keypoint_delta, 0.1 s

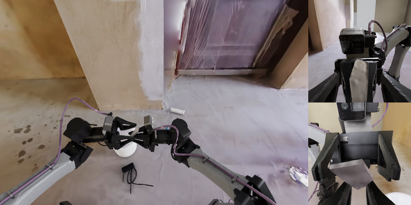R -97 506 304, -100 -9 -3, -3 4 100, 18. L -91 474 304, 99 -11 1, 1 -2 -100, 54. Camera 878, -1 72 69, 100 2 0

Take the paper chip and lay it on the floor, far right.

R513499493498506518502509509 L484501493505502513495509521
